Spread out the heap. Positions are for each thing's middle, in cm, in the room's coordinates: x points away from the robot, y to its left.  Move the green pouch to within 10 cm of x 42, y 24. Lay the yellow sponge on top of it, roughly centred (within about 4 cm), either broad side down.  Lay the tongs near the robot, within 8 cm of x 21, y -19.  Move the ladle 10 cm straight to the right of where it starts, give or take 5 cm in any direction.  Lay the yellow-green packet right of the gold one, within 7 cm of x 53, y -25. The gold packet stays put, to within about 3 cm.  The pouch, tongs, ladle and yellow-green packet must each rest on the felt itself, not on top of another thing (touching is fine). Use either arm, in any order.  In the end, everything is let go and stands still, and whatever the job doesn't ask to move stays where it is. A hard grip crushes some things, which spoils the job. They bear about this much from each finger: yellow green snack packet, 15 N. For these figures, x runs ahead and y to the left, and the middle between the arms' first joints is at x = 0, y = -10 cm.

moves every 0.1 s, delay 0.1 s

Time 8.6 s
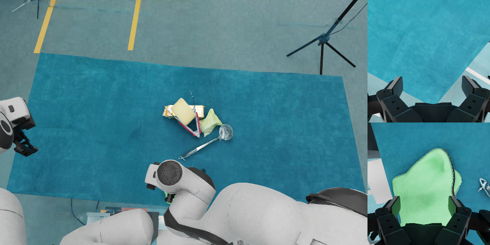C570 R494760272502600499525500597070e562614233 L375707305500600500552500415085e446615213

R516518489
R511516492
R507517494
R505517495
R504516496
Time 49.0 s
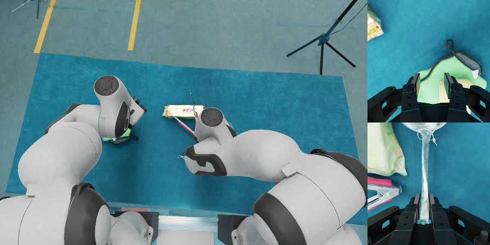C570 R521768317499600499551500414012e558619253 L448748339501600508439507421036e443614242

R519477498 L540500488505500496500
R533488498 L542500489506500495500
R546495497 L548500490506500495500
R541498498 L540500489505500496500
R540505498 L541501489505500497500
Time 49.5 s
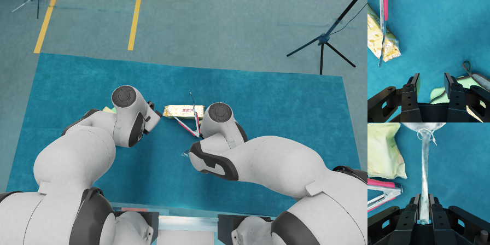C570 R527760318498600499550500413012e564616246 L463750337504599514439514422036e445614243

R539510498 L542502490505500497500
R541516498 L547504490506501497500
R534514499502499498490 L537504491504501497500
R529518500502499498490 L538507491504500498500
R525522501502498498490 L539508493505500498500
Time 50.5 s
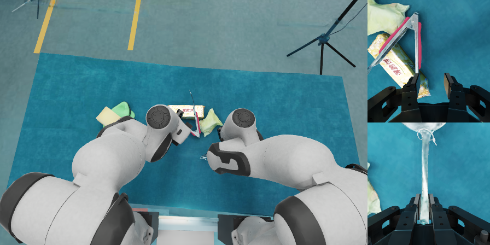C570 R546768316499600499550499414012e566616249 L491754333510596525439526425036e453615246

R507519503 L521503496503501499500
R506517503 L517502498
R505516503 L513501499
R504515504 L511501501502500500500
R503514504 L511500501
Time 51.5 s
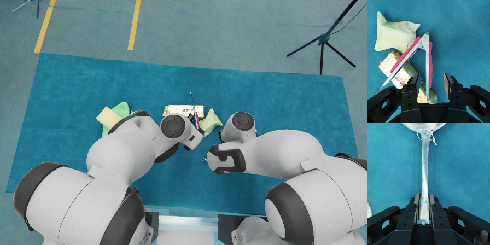C570 R547774315500600499551499414012e564618255 L502756331511595529438529427036e457616250

R501509504 L502499502
R501509505 L501498501
R501509505 L501498501
R501509505 L501498501
R501509505 L501498501
R501509505 L501498501
R501508504 L501498501
R500506503
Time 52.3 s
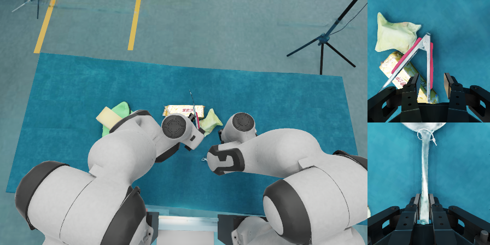C570 R547775316500600500551500414012e563619256 L503756331511595529438529427036e457616250

R500503503
R499500502
R499499502
hold
hold
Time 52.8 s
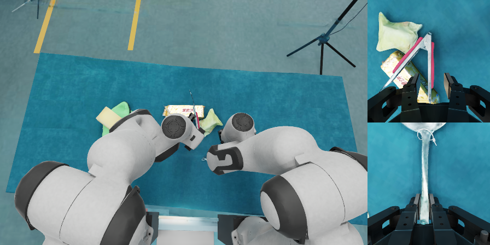C570 R548776316500600500551500414012e562620258 L503755332511595530438530427036e457616251

hold
R499500501500500500530 L500510503501502497500
R500500501500500500530 L499520506501503495500
R500500501500500500530 L499534509501503495500
R500500500500500500521 L498545510499502496500
R500489500500500500510 L499544510
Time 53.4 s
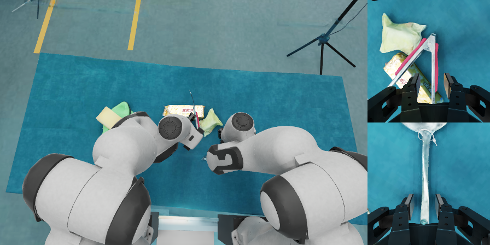C570 R548776317500600500551500414037e563619257 L503759333516594531439535429036e460618256

R500478500 L503538511
R503464499 L504528512
R506452497 L504519511
R508448495 L503512509
R511451493500502500500 L501506507
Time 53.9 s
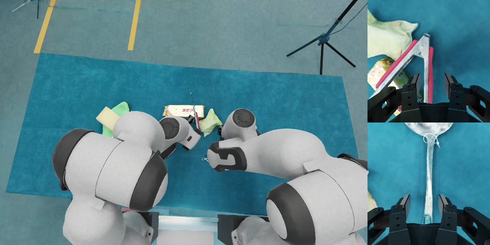C570 R547770318500600500552500414041e565618253 L504771335518594529439534428036e466624269

R513458491500503499500 L499503505
R515467488500503499500 L498501505
R515475487500503498500 L497500504
R514481486500503498500 L497500504
R513484486500503498500 L497501504
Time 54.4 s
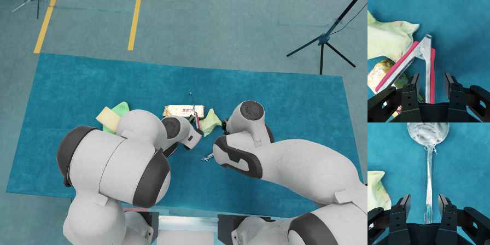C570 R549758320498600501550501413041e571614240 L505772336519594529439534428036e467625270

R513485486499503498500 L497501504
R513485486499502498500 L497501504
R513485487 L497501504
R513485488 L497501504
R512488488 L497501503
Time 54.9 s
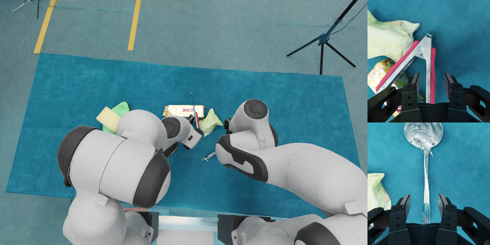C570 R551755319498600500549501413041e573613236 L505772336518594529439534429036e467625270

R510490488 L498501502
R509492488
R509494487
R509494487
R509495487
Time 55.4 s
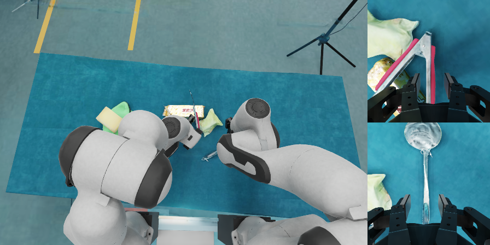C570 R551753319498600500548501412041e574613235 L504772337518594530438534429036e468625270

R509494488
R509494488
R509494488
R509494488
R509494488
R507494490
R503494493
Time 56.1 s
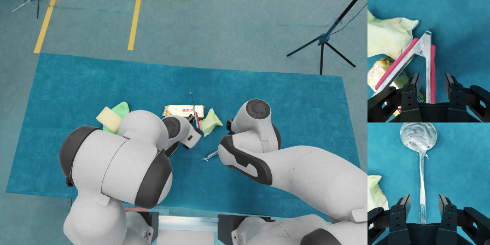C570 R553753317500600499548499412041e575613233 L504772337518594530438534429036e468626270

R500496496
R499498498
hold
hold
hold
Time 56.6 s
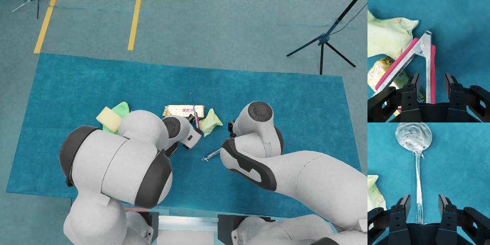C570 R554752316500600500548500412041e576613230 L504772337518594530438534429036e468626270

hold
R499499501500501500495 L500500500500500500464
R498499501500501500495 L500500500500500500464
R498499501500500500495 L500500500500500500464
R498499501 L500500500500500500479
R498499501 L500500499500500500488
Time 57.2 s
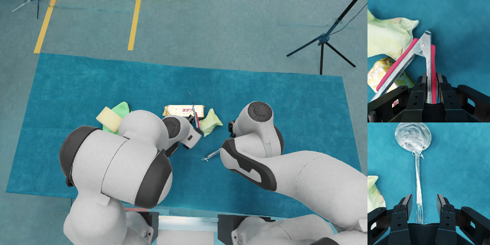C570 R554752316500600500547500412037e576613230 L504772337518594530438534429012e468626270

R498499501 L500500499500500500488
R498499501 L500500499500500500488
R498499501
L500487499
L500474499
L500459499
L499446497
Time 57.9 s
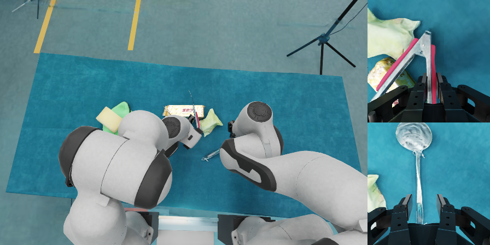C570 R553752316500600500548500412037e576613230 L505771337518594530438535429012e467625269

L495436497
L489447496501500503490
L490462479499498504490e494478440
L495477460496496503490
L503486446493494502490
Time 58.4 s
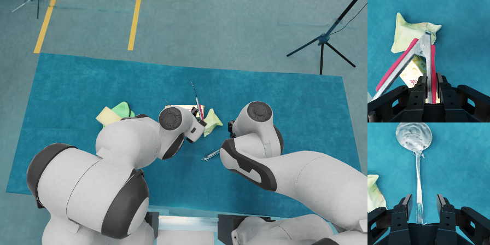C570 R553752316500600500548500412037e576613230 L508757339520593530441536428012e458618259

L505489452495496502490
L505490453495496502490
L503491455495494502490
L504492451493491501490
L503492458495492501490
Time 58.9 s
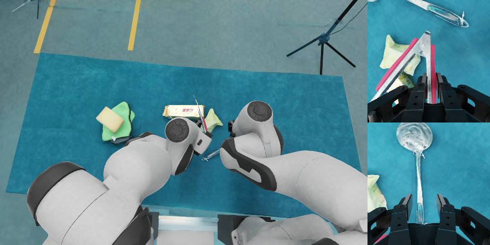C570 R553751316500600500548500412037e576613230 L512756323519595523445530422012e461615246

L504493456495492501490
L504494454495492501490
L505496450493491501490
L502495458495493502490
L503496458495492502490
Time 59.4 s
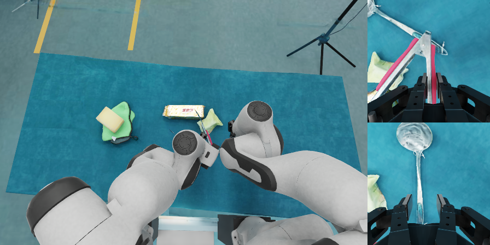C570 R553751316500600500548500412037e576613230 L517756308518597517453524415012e461614238

L503497457495492502490
L504499453494491502490
L501498461495493502490e497500463
R493502504 L501499460495492502490e497500463
R486504507 L501500460495492503490
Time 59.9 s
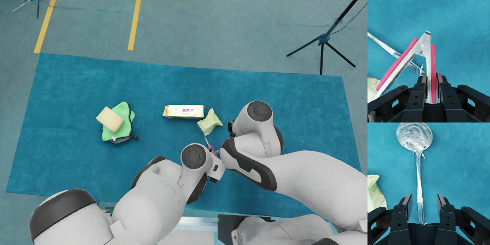C570 R553751316500600500548500412037e576613230 L523758293518598510459516410012e462614232

R479505511 L501502457495491503490
R481507511 L498501466496492503490
R473510515500501500500 L499502464496492503490
R466513519 L500502462495492503490
R458514523499502501500 L502503457494491503490
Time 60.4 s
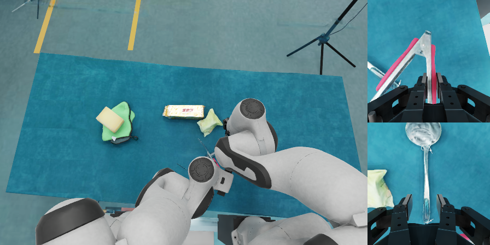C570 R548751319501600501548500412037e574613234 L527760278517599504467509406012e462614228

R463514521 L500502465496493503490
R461516523 L498508471497494503490
R459516524 L496515477498494503490
R455516525500503502500 L496522479497494502490
R461515521500502502500 L496522483497495502490
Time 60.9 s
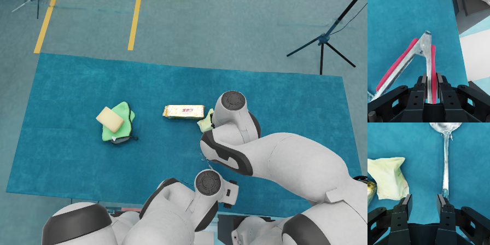C570 R536753326502600500547499412037e568615243 L530762266516599499473504404012e463614227

R463515520 L496524488497496502490
R467514518499502502500 L495523493498497502490
R470513517499502502500 L495521497
R472512515499502502500 L495519499
R476511511499502502500 L494516500
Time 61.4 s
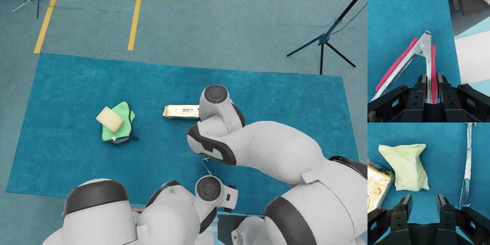C570 R525756332502600501547500412037e562617251 L531769263515599498475502403012e468616236

R479510509499502502500 L493514501
R482509507499502503500 L492512501
R484508506499502503500 L493510500
R484507506498502503500 L494509498
R484507505498502502500 L494508497
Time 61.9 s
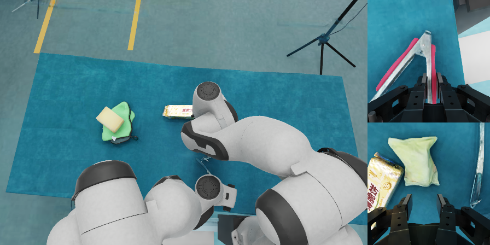C570 R520757335502600501546500411037e559619255 L531773263515599497476501403012e472617244

R484507505498502502500 L495507497
R487507503498502502500 L495505498
R490507502498501502500 L495504498
R492507500 L495502499
R493506500498501502500 L495502499
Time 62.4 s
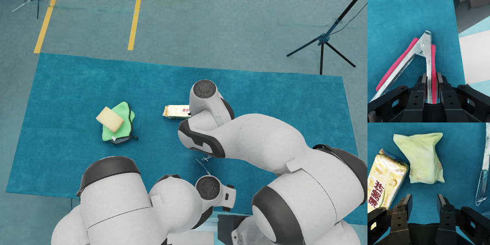C570 R517757337502600501546500411037e557620256 L530775263514599497476501403012e473618246

R494506500499501502500 L496501499
R494506500499501502500 L496501499
R494506500499501502500 L496501498
R494506500499501502500 L496501498
R494506500499501502500 L496501498
R494505500499501502500 L496501499
R495504501 L496501499
R497502502 L495501499
R499501503 L495501499
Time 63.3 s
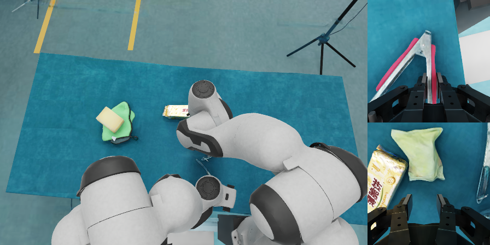C570 R516759336501600500545499411037e557620257 L530775263514599497476501403012e473618246

R499500503 L495501499
R500500502 L495501499
L495501499
L496501500
L497500501
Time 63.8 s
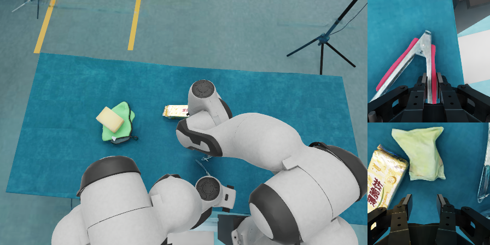C570 R516759336501600500545499411037e556621258 L530775263514599497476501403012e473618246

L497500501
L498500501
L498500501
L498500501
L498500501
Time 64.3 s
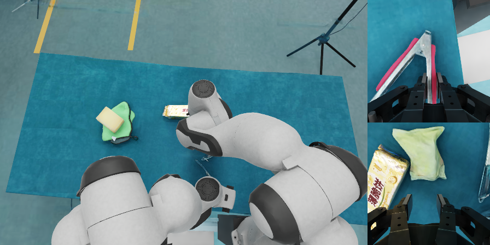C570 R516759337501600500545500411037e557621258 L530775263514599498476501403012e473618246

L497500501
L497500501
L498500501
L498500501
R500511499 L498500501500500500530
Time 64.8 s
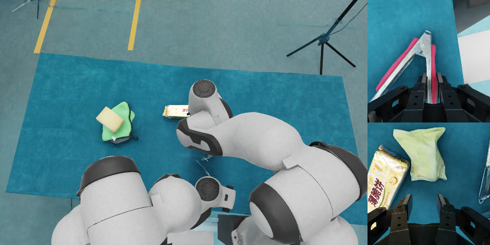C570 R516759337500600500545500411037e556621258 L530775263514599498476501403012e473618246

R499521499500501500500 L498500501500500500530
R499534498 L498500501500500500530
R500542498 L498500500500500500521
R500540498 L499491500500501500509
R501534498 L500482499
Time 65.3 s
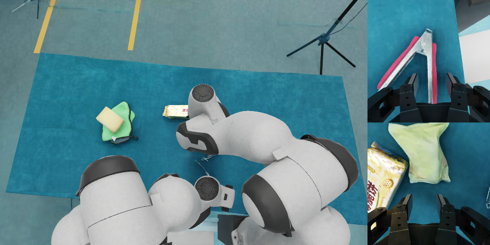C570 R515768337500600501545500411037e554624263 L529775263514599498477501403042e473618245

R500524500 L498470500
R499515501 L494463503
R498509503 L494461504502502501500
R497503503 L493462503504502501500
R497501504 L493466500504502500500
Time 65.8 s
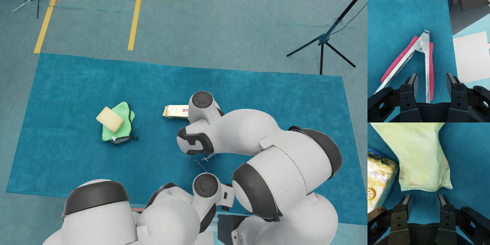C570 R516777336500600500545500411037e551628268 L528768263514599495478498402042e467615233

R497499504 L493472497503502500500
R498499504 L491478495
R498499503 L491483496
R498499503 L492485495
R498500503 L494486494
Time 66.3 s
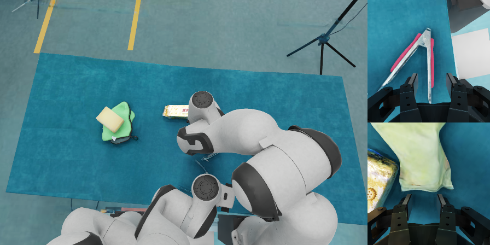C570 R516777336500600500545500411037e550628269 L526761263513599498478501403042e460616214

R498500503 L495486494
R498500503 L495485493
R498500503 L497487494
R498500503 L498489494500502498500
R498500502 L499491494500502498500
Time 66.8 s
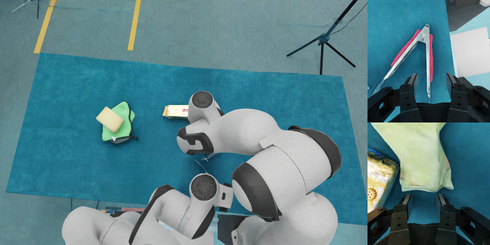C570 R516777336500600500545500411037e550628269 L524759263512599499478501402042e457617208

R498500502 L500493494499502498500
L501494493499502498500
L501494493498502498500e492505482
L501494493498502498500
L501494494499502498500
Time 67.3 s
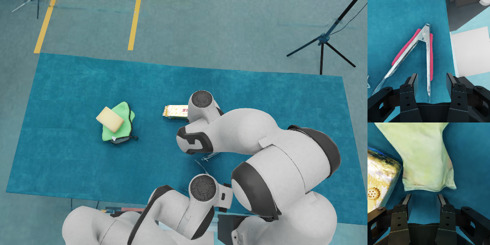C570 R515777337500600501545500411037e550628269 L523758263512599499478501403042e456617207

L502493495
L502493495
L501494495
L501494495
L501494495
L501494495
L501494495
L501494494
L501494496
